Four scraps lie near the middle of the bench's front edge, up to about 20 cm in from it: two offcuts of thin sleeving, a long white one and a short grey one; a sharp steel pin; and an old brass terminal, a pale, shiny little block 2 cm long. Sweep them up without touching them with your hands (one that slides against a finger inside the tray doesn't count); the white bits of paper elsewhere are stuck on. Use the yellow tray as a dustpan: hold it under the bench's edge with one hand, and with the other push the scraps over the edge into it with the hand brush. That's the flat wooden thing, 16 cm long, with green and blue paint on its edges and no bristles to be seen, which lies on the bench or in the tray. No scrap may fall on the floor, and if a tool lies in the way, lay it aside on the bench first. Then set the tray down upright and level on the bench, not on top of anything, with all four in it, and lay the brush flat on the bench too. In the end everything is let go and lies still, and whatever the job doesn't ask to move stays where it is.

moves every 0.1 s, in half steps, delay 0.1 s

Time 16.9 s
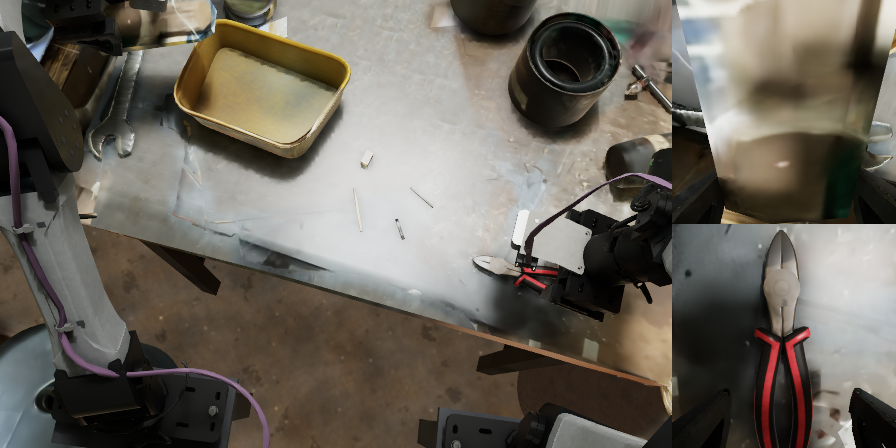C574 R562685292475597508527499596061 L427668361514599500506499400065

R416446520498506502487
R415466525499510504487
R420476532502514502492
R448480532504514501500
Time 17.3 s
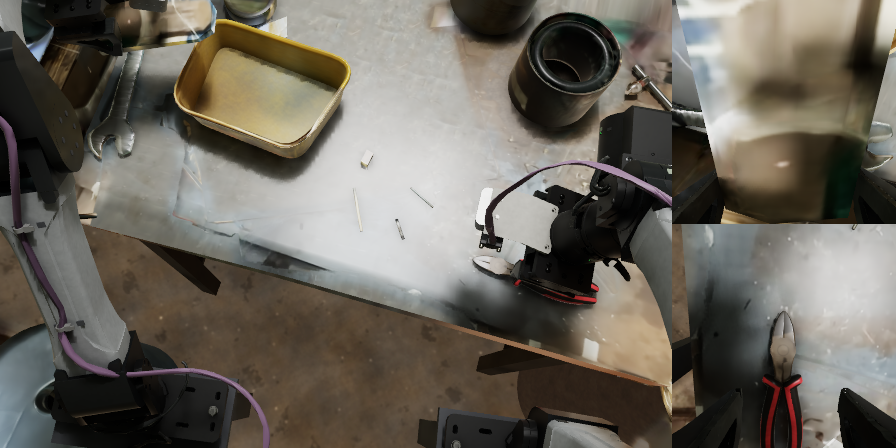C574 R548677294474596507524500597049 L427668361514599500506499400065

R450478542510514501500
R445480549512514500500
R428480557512512500500
R447482550512510498500
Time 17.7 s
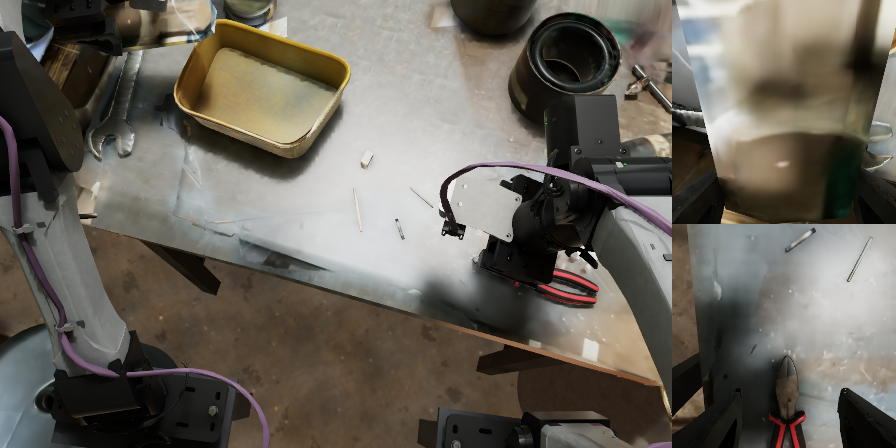C574 R538675297474596507527500596049 L427668361514599500506499400065

R449484554512512498500
R443482553512512498500
R428480559514510500500
R443482551512510500500
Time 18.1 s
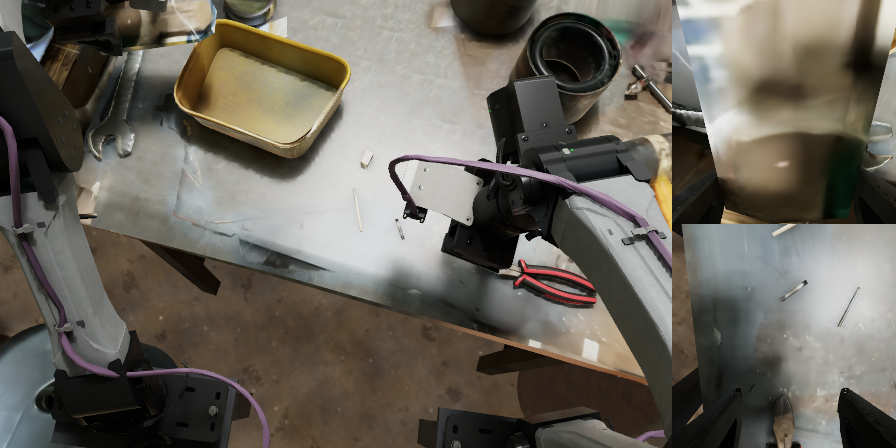C574 R528674301474596508528499596049 L427668361514599500506499400065

R445482553514512500500
R439482555514512500500
R422480562514510500500
R439482553514508502500
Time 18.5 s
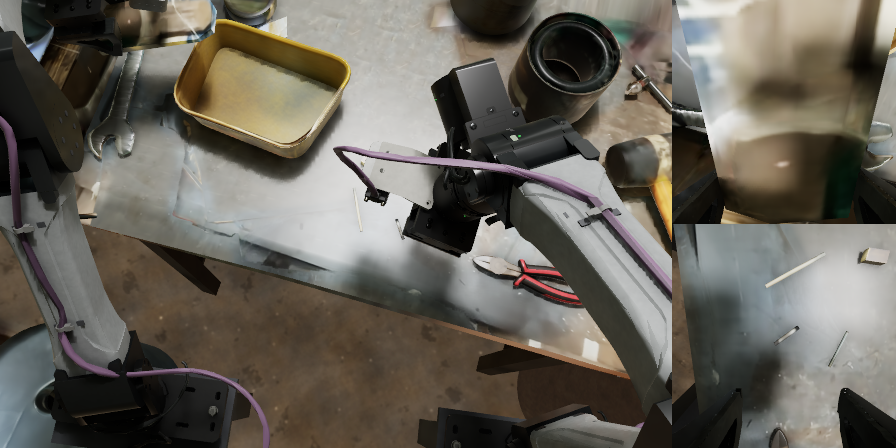C574 R518673305475596510530497595049 L427668361514599500506499400065

R439482555514510502500
R435480554514510502500
R418478561516508502500
R435480552514508502500
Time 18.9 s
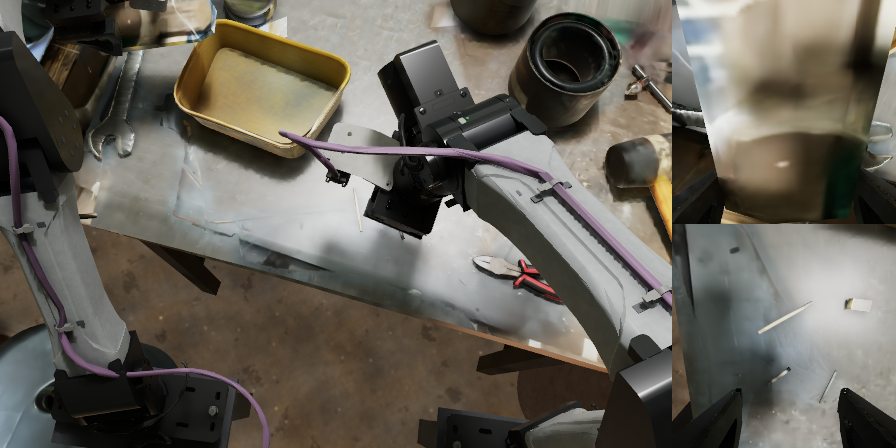C574 R508672310476596513531495595049 L427668361514599500506499400065

R439480551514510502500
R433480554514510502500
R416478559514508502500
R434484546512506502500
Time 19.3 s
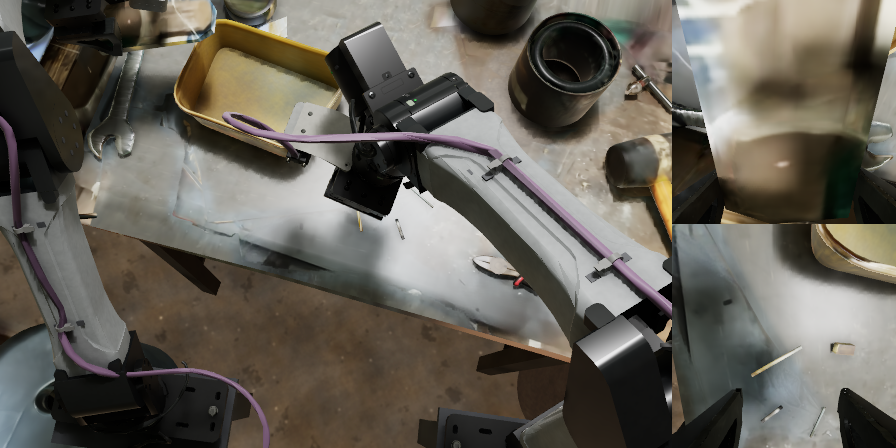C574 R498670316476596516533492594049 L427668361514599500506499400065

R438484544512508502500
R436484546512508502500
R417478555514508502500
R434484544512506502500
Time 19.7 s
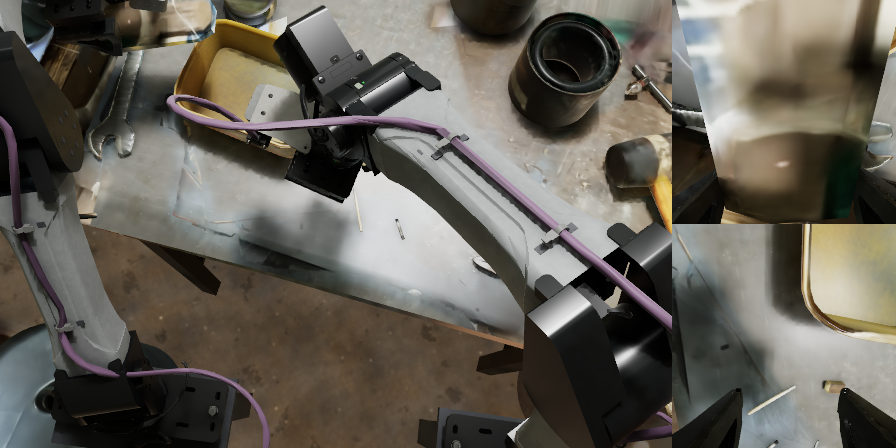C574 R488669321476595519534490594049 L427668361514599500506499400065

R437486542512508502500
R435490542510508501500
R422488550512508502500
R437490540510506502500
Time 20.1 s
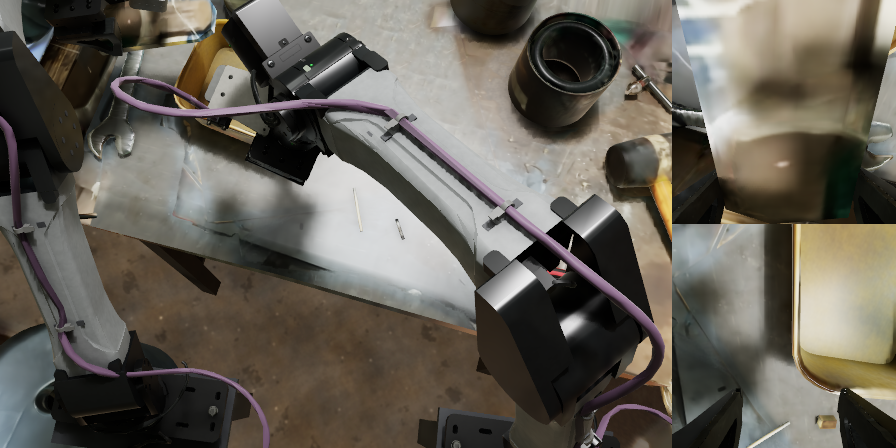C574 R477668326476595522535488593049 L427668361514599500506499400065

R452504531510506501500
R462510530508506501500
R458514532510506501500
R458514530510504502500
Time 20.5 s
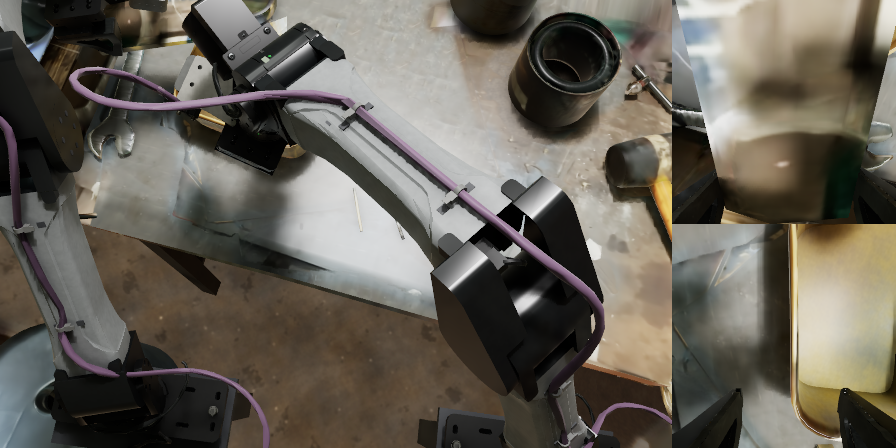C574 R470670328476594523536486592049 L427668361514599500506499400065

R466506527510504502500
R474504526511504504500
R476502528511504504500
R479506525511504504500
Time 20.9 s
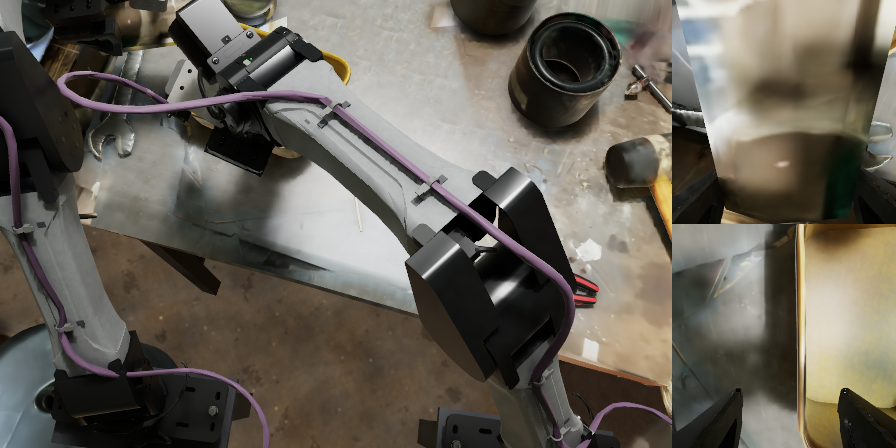C574 R467673329477595522536487592049 L427668361514599500506499400065

R479510525511502504500
R477512524513502504500
R479514521511502504500
R483514519511502504500
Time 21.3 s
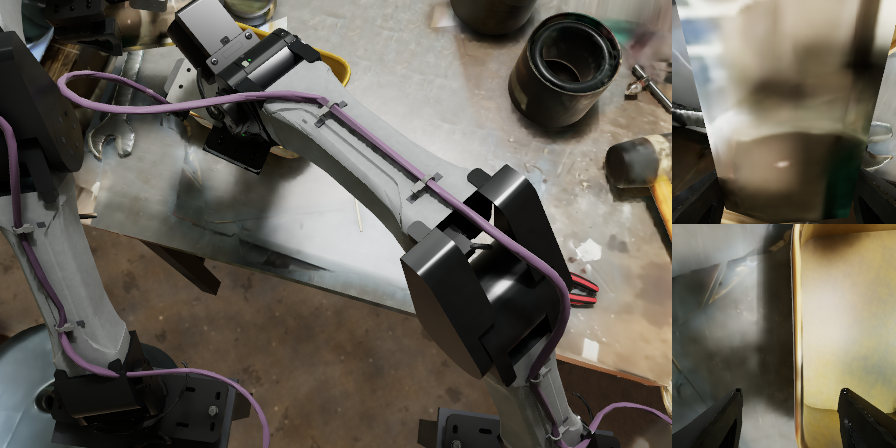C574 R467674330477594524537486592049 L427668361514599500506499400065

R486512516508502503500
R486508516508502503500
R487504518508502503500
R487504518508502503500
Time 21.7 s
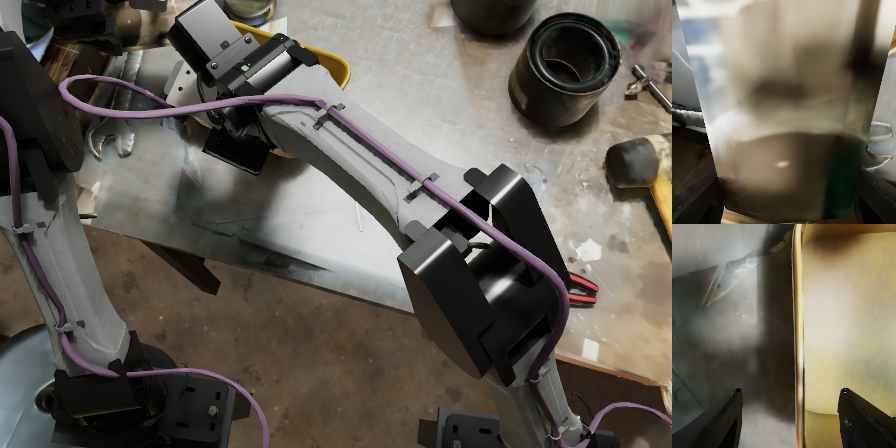C574 R466675330477594524537485592049 L427668361514599500506499400065

R488504514506502501500
R491502509
R495498507
R497494505
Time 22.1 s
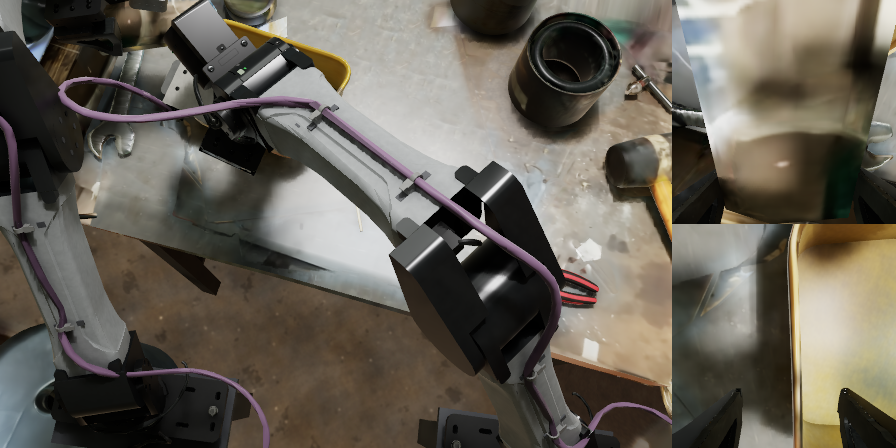C574 R465676332476594526537484591049 L427668361514599500506499400065

R499492504
R499492504
R498492502
R498494502
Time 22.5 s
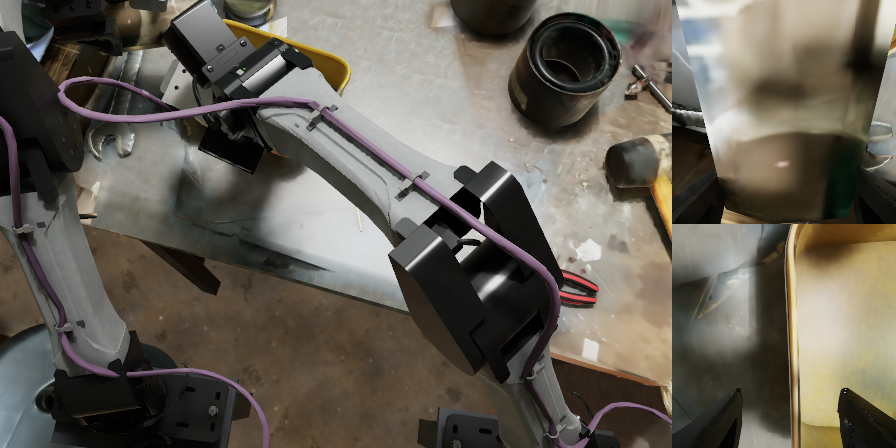C574 R465676332476593527538483591049 L427668361514599500506499400065

hold
hold
hold
R504502497
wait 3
R498510502
R497520507
R492532511
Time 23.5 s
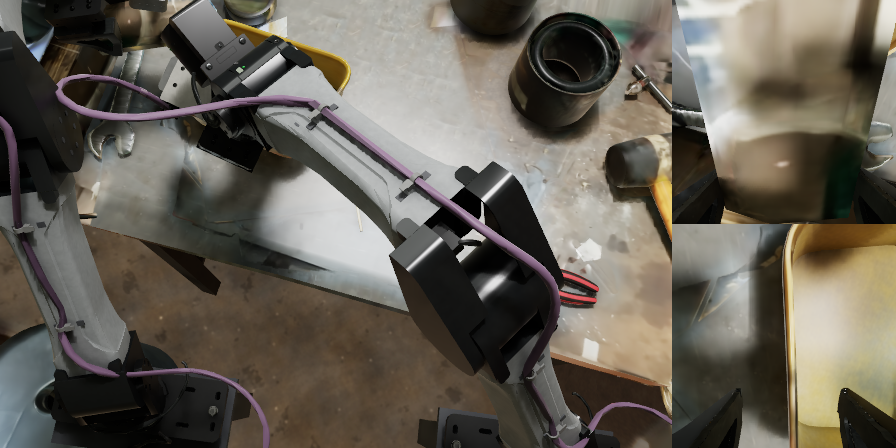C574 R464676332476593527538483591049 L427668361514599500506499400065

R488538514
R488526514
R488518516505500503500
R486512516505500505500
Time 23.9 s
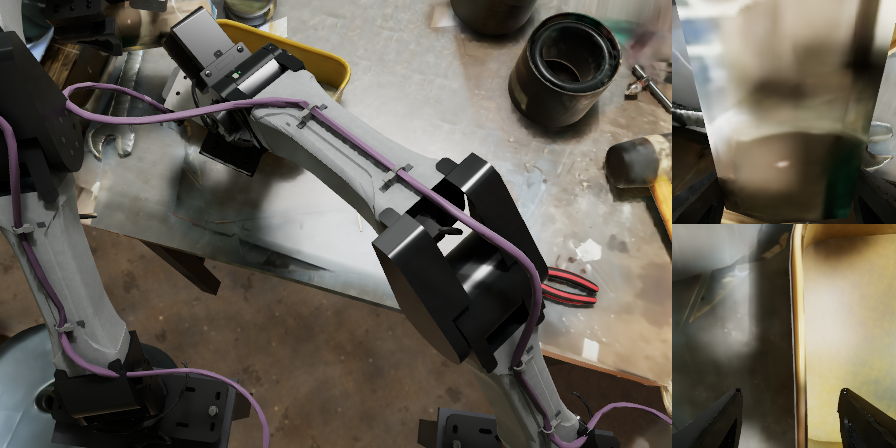C574 R464682333478594525537484591049 L427668361514599500506499400065

R486514516505500505500
R490518514
R490518514
R492516513
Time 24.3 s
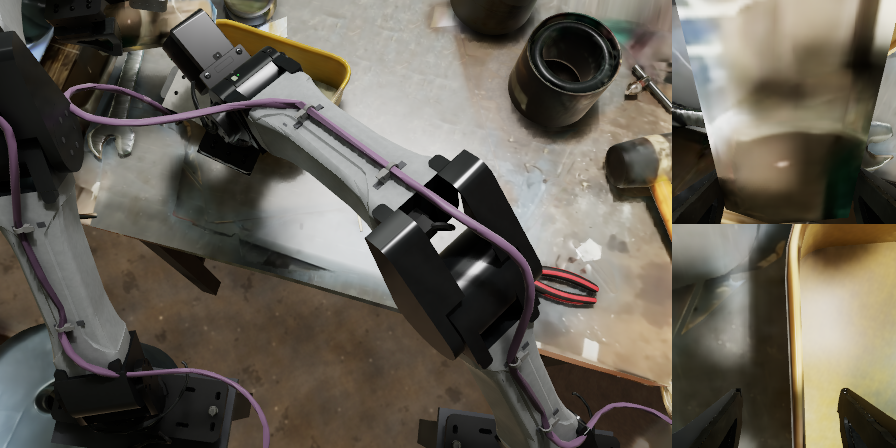C574 R463684334477594527537483591049 L427668361514599500506499400065

R490516514
R490512512
R492504511
R494500511
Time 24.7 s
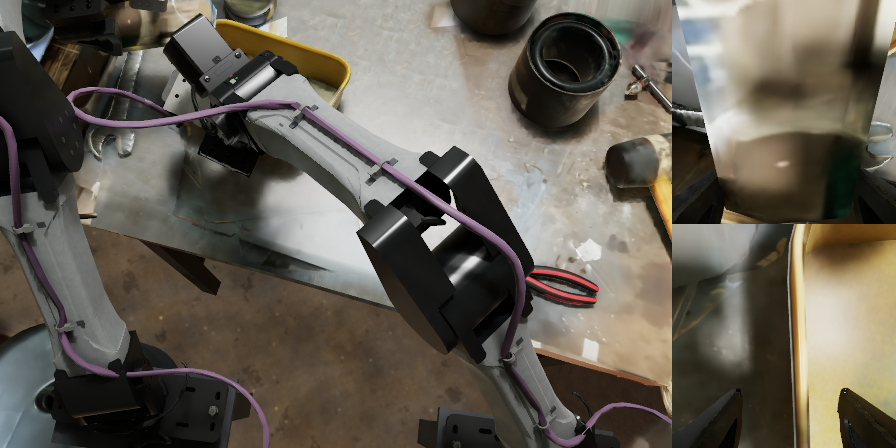C574 R462686335477594526537484591049 L427668361514599500506499400065

R493496509
R493498509
R493498509
R495498509
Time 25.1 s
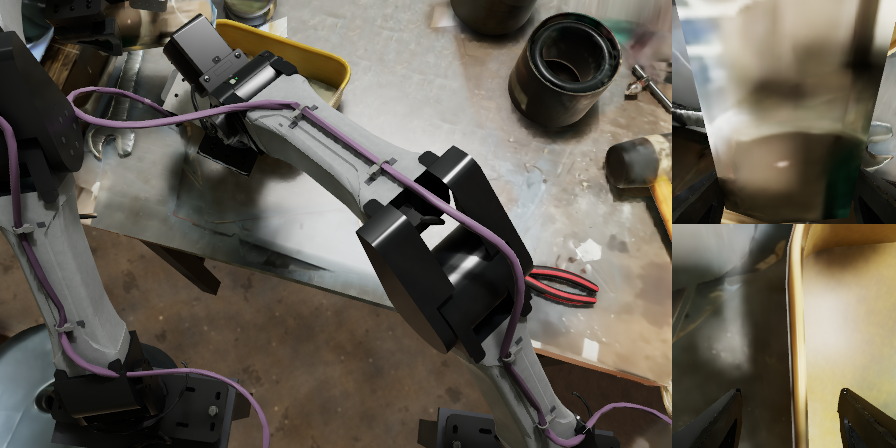C574 R462686335477593527537483591049 L427668361514599500506499400065

R497500505
hold
hold
hold
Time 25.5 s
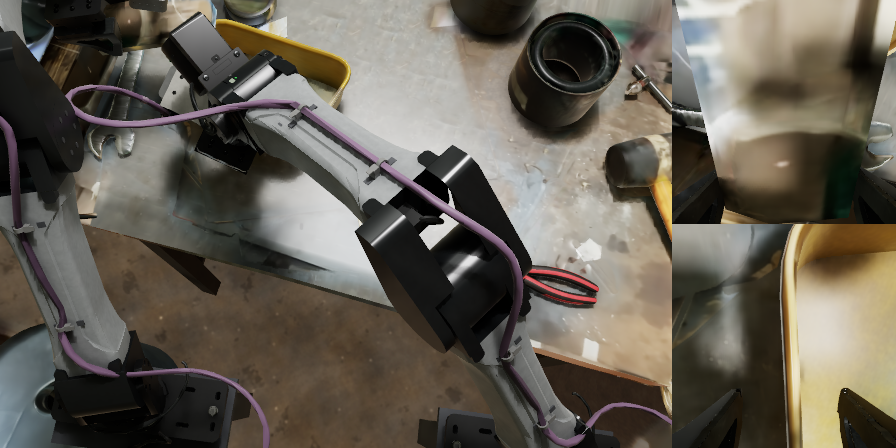C574 R461686336476593528538483591049 L427668361514599500506499400065

hold
R502502498500500500460
R502502498500500500460
R502502498500500500470
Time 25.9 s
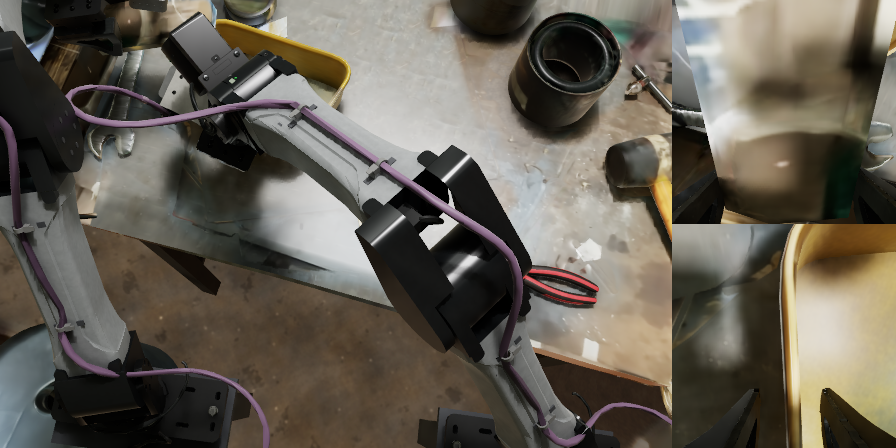C574 R461686336475593528538483591020 L427668361514599500506499400065

R504502497500500500491
R503504495
R503502495
R503502493
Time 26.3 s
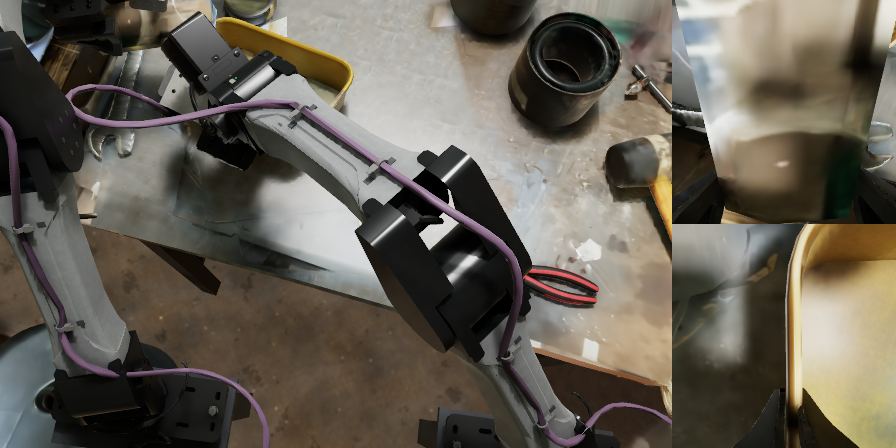C574 R461686337475592529538482591004 L427668361514599500506499400065

R503484493
R503466493
R511442478
R519420463
R529420439498498500496
R536426426
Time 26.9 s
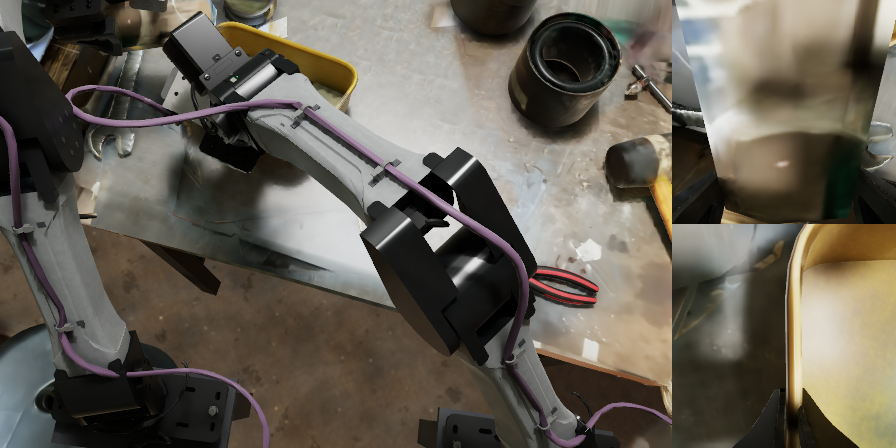C574 R463684333478594526537484591004 L427668361514599500506499400065

R526434429507496505496
R519440435509496509496
R514444441514496512496
R514446445514498512496
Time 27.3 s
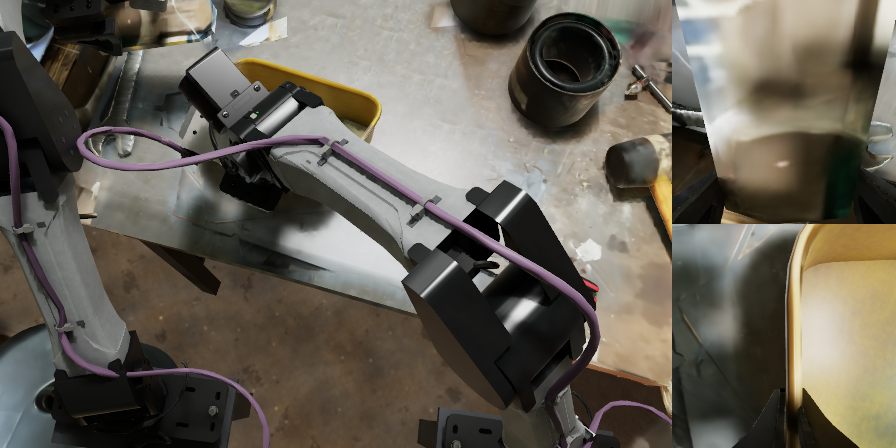C574 R471682319480596521535487593004 L427668361514599500506499400065

R514446445514498514496 L514502498
R510446446514498514496 L528504496500504502490
R512450448514498514496 L535506493
R512452448514498514496 L558506485501508506490
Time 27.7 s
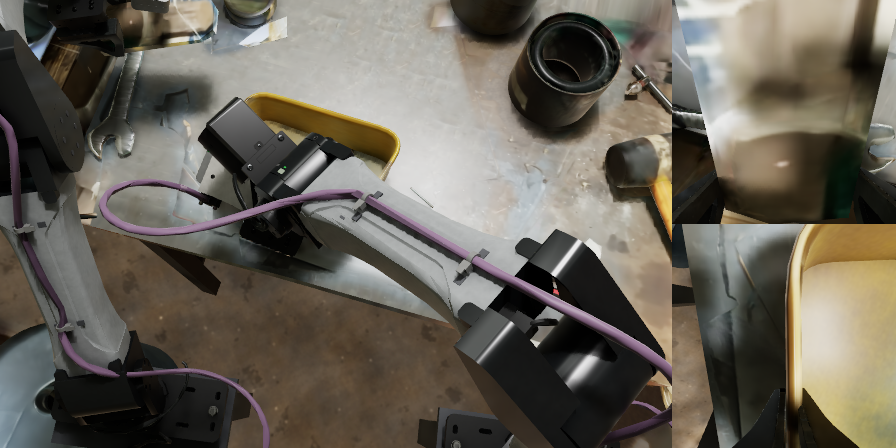C574 R477681306479596520533487594004 L428669361514599499505499400065

R514454447514498512496 L575496485503510508490
R516456447514500512496 L583488486507512509490
R516458447514500512496 L585480489512510510490
R517462449514500510496 L583484488512508510490
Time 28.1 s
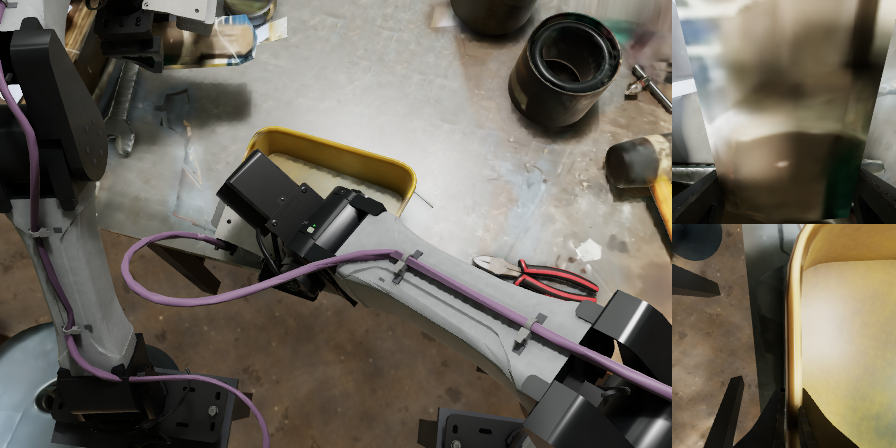C574 R482679293477595520530488595004 L441674358511599495498496400065

R519464451514500510496 L581488488510508511490
R510466470513502508496 L556486494509504509490
R512468470513502508496 L555488492509504507490
R515468465513502508496 L561490487507504509490
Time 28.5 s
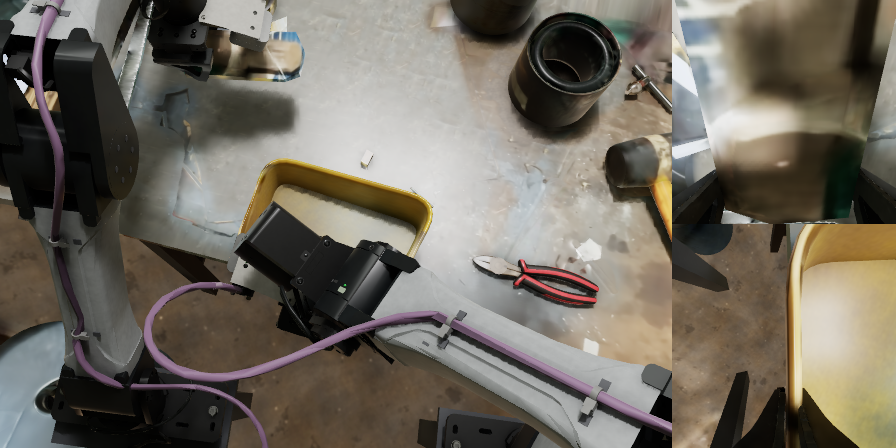C574 R487678283476595520528487595004 L455675357506600497490497401065

R525472450511502506496 L572490483507506509490
R517470465511502506496 L561486487507506507490
R517472465509504507496 L565488486507506507490
R520478461509504505496 L562492485507506507490
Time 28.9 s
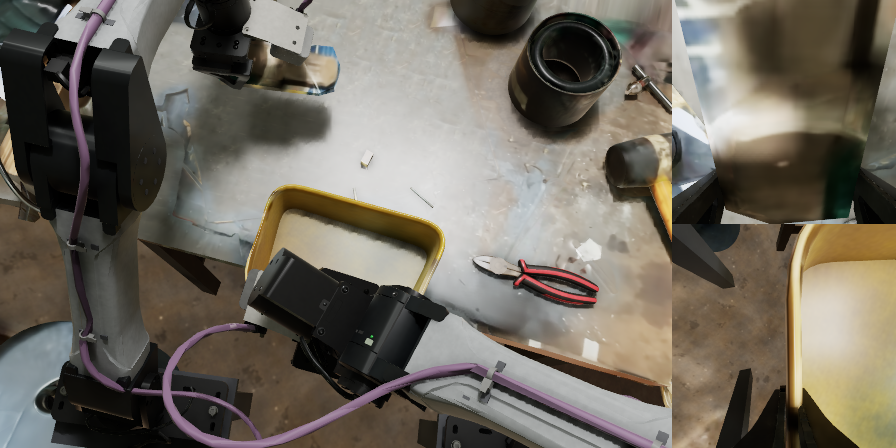C574 R490677274474594521526486596004 L466676355502600498485498401065

R527480448509504505496 L571496486507506509490
R521478463509504505496 L555496488507504507490
R513482466509506505496 L561502487505506507490
R511486462508506503496 L563508491505506509490
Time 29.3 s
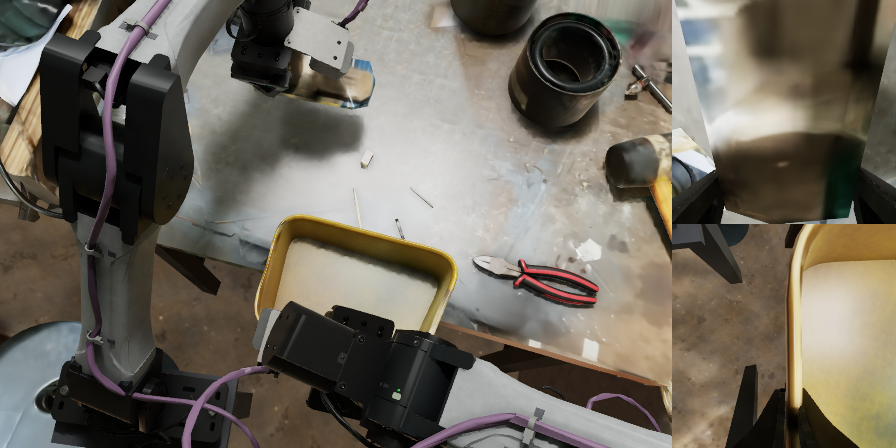C574 R494677265473594520525486596004 L477676352499600500479500402065

R509490450508506503496 L570512492505506509490
R507486467509506505496 L554512494503504508490
R502488475509510505496 L543526492501504508490
R497490478509510507496 L528534496501500506490
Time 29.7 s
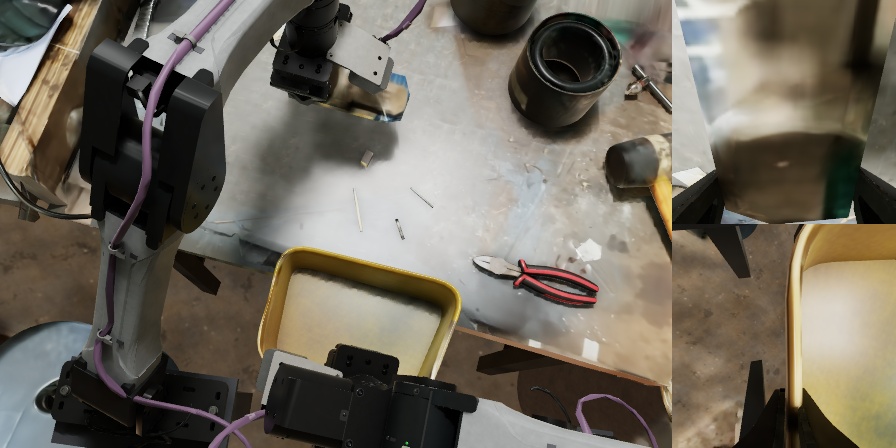C574 R495678255474594519522486597004 L488678350496600502474501404065

R494490475511510504496 L520540501503500506490
R493490477509508505496 L518540501
R493488493509510507496 L514532500
R494490499509510505496 L509532495
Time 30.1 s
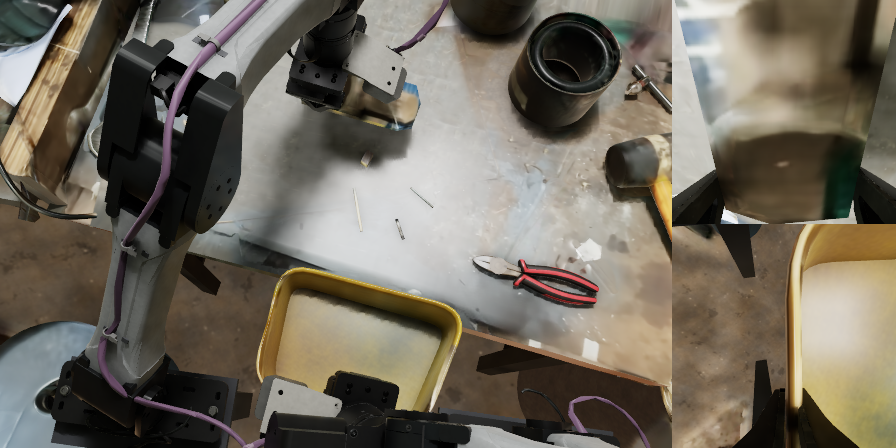C574 R495679249473594520523486596004 L491682350494600503473501404065

R494492501511508504496 L503532495
R492492497510506502496 L499534496
R492492499511506504496 L498534498
R490492499509506505496 L500532498
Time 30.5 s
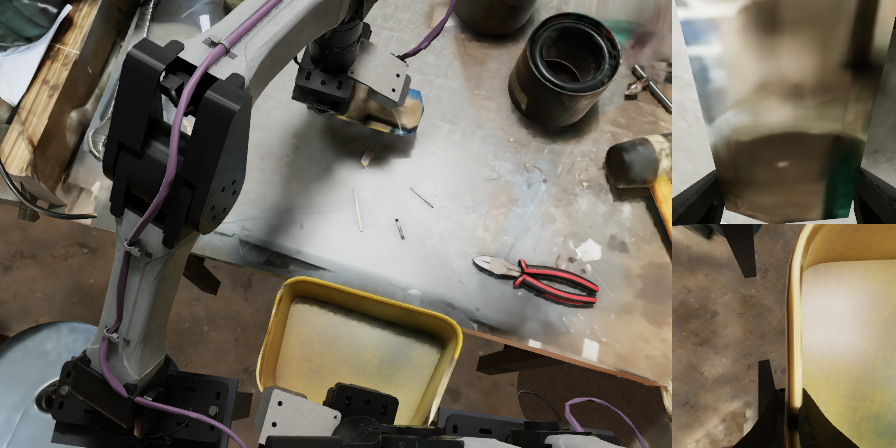C574 R495679246474594520524486596004 L493685350494600504473502404065

R488490502509506505496 L499532496
R488490504509506505496 L497528494
R489486508509506507496 L497522494
R488482512509504507496 L497518494
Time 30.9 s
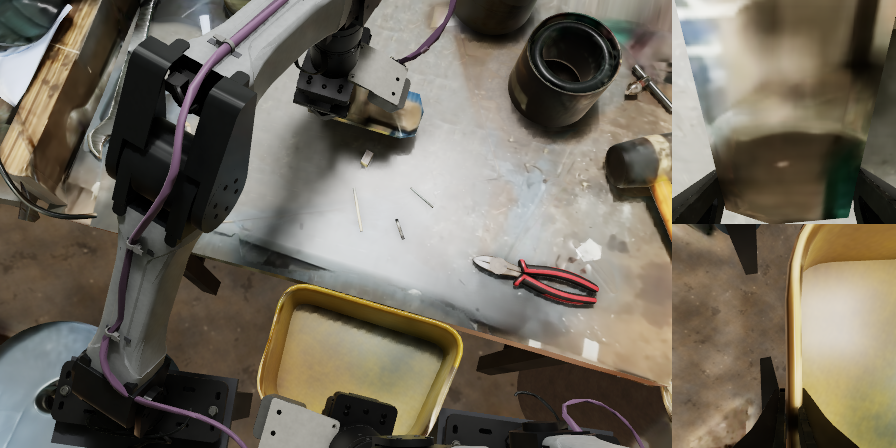C574 R495680244475595520525486596004 L493688350494600504473502404065

R488482514511504506496 L497514494
R488482514511502506496 L497514492
R488482514511502506496 L497514492
R488482512509502507496 L497512492
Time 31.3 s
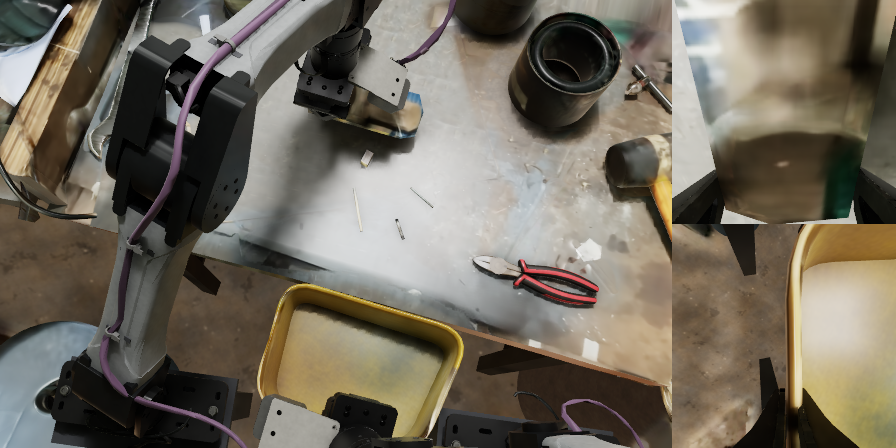C574 R495680245475594522526485595004 L493688350494600504473502404065

R489484508505502507496 L499508496
R488486504503502506496 L500504498
R490488501
R492490499
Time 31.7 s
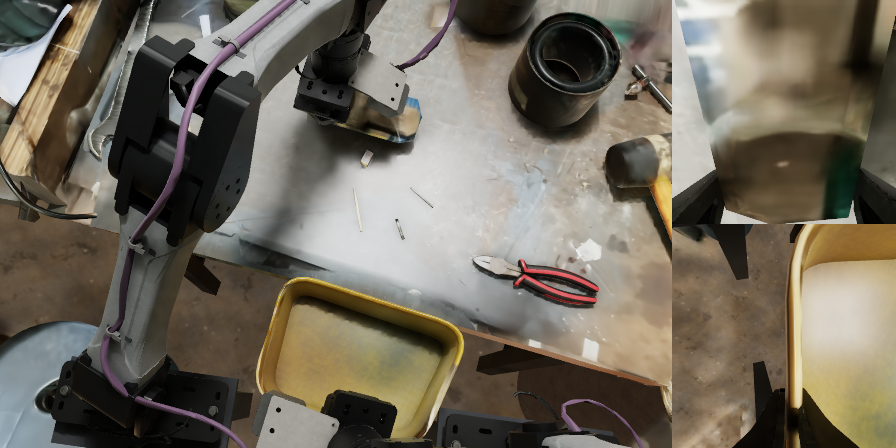C574 R494679246474593525527482595004 L493690350493600503473501404065

R496496499
hold
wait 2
R500516498498498500496
R500530498498496502496
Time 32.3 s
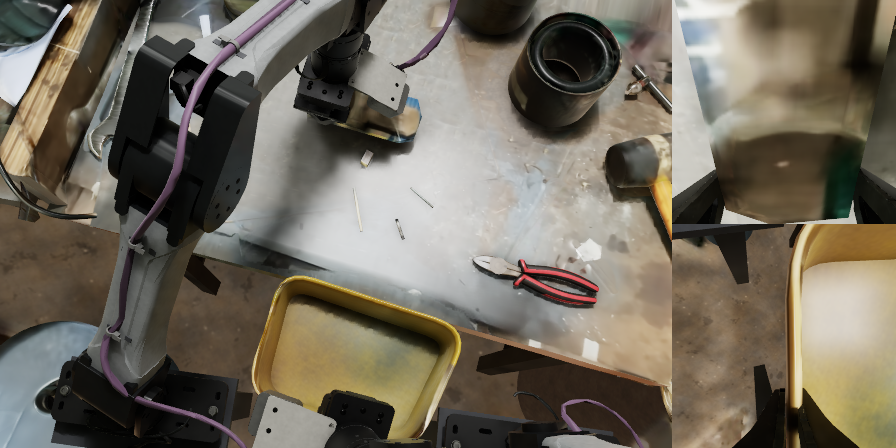C574 R493678246473593526527482595004 L493690350493600503473501404065

R500554498498494502496
R508578499500492498496
R508590499499492496496
R502594498497494496496
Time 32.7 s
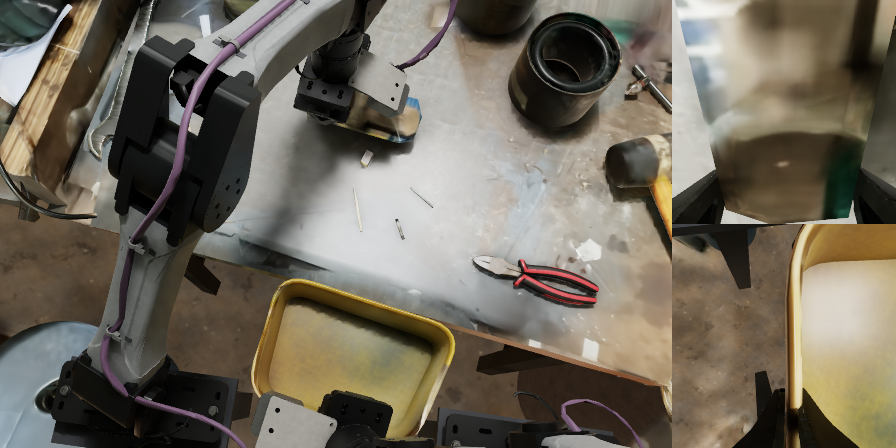C574 R493685246471592525527482595004 L493690350493600503473501404065

R498594498
R495592497
R495592495496494503496
R495592495497496505496
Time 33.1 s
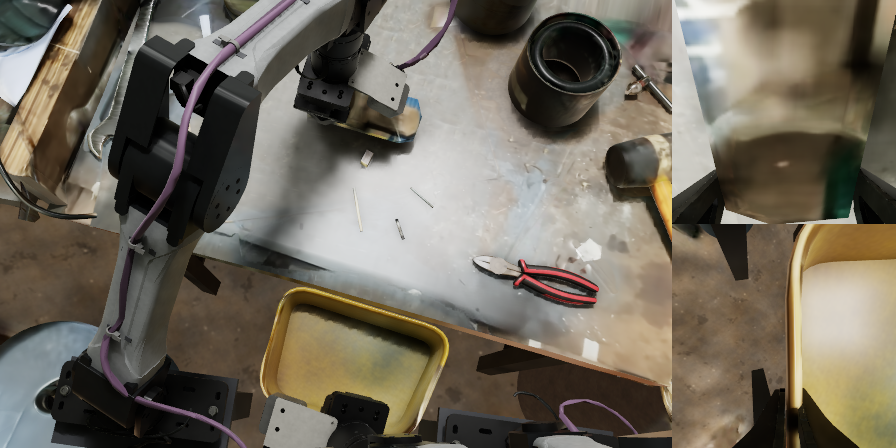C574 R494699246473593526525481595004 L493690350493600503473501404065

R493590495497496505496
R495586495497496505496
R495558497497496507496
R499542510497496507496 L502510500
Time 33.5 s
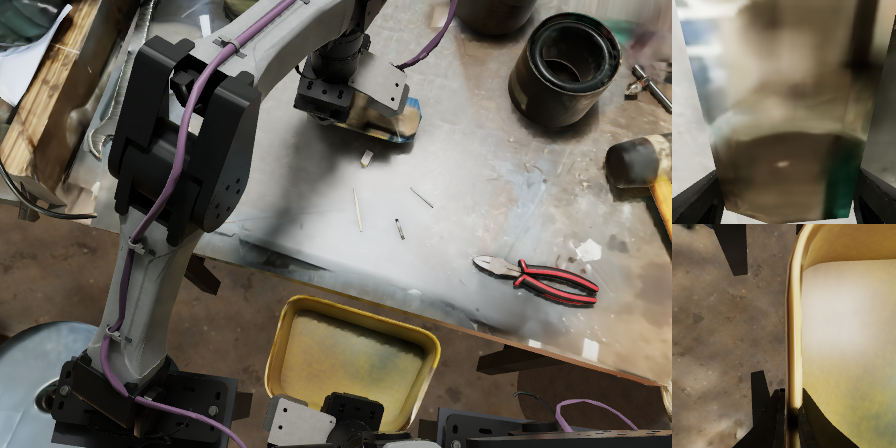C574 R494712246474593526524481595004 L493690350493600503473501404065

R503532522497496505496 L504522499
R515528532 L504528499
R525524533497496496496 L502530498
R528516524497494494496 L502524500
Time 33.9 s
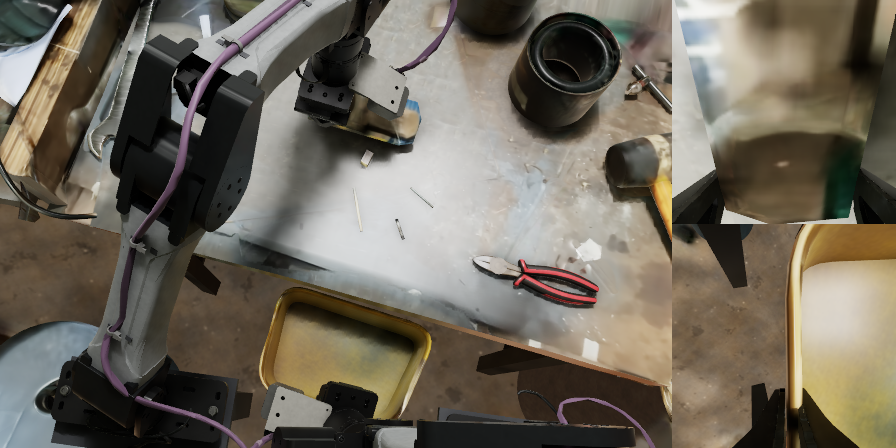C574 R491715250469592526527482595004 L493692349493600503473501404065

R526514514497492494496 L504514501
R526514510495492493496 L505510503
R527514508495492493496 L502510502
R527514508495494493496 L502512500
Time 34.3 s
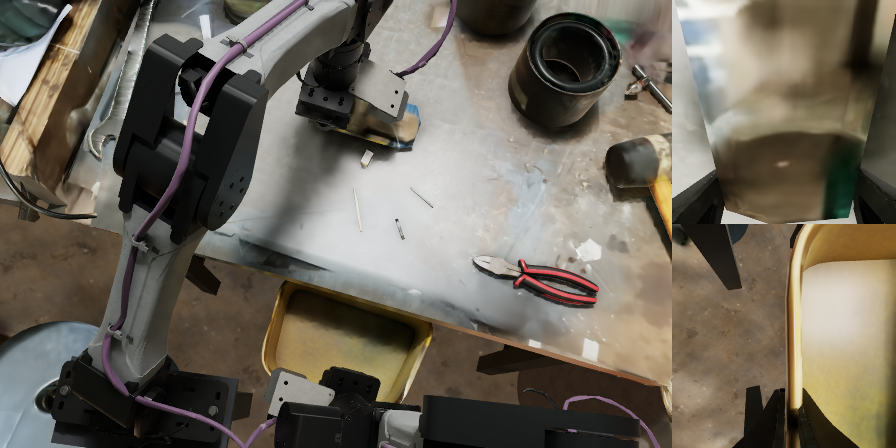C574 R492715254469591526527482595004 L493694350493600503473501404065

R527512508495494495496 L502514498
R527512508495494495496 L502514498
R525512502495494495496 L502512498
R521510495495492497496 L502508500
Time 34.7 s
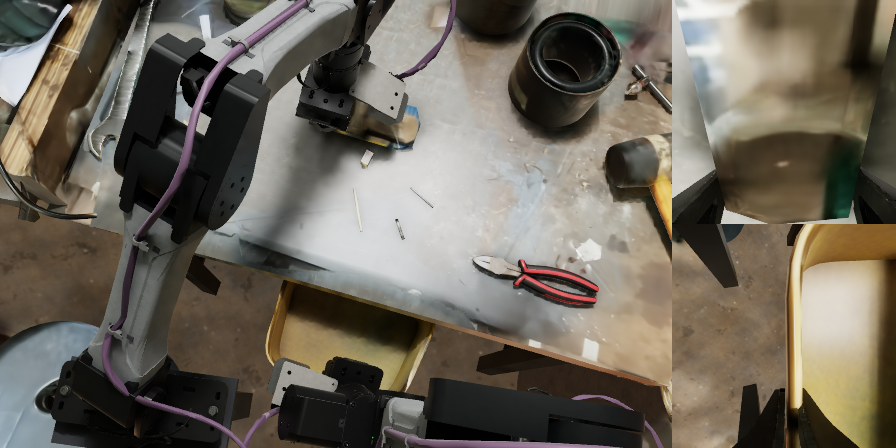C574 R493715257470592526526481595004 L493695349493600503473501404065

R519510491495492497496 L502506500
R519510491495494497496 L500504500
R519510491495496497496 L500504500
R519510491495496497496 L500504500
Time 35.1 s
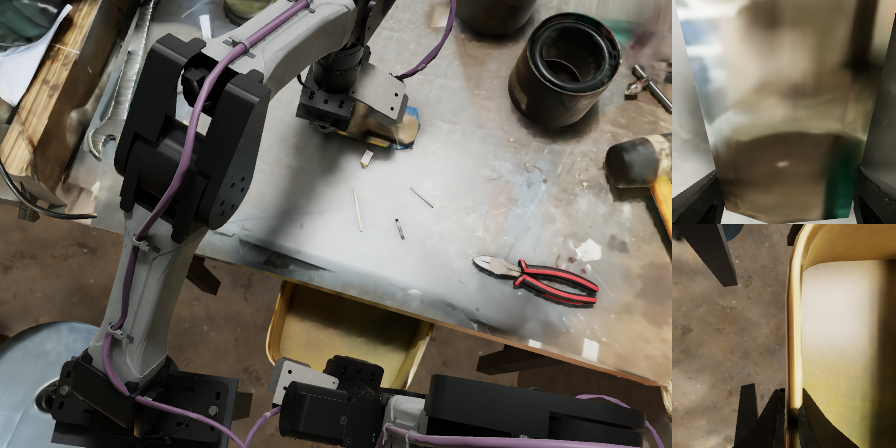C574 R493716257469592526525481595004 L493696349493600503473501404065

R517510493495498497496 L500504498
R510506497 L500504498
R504504497
hold
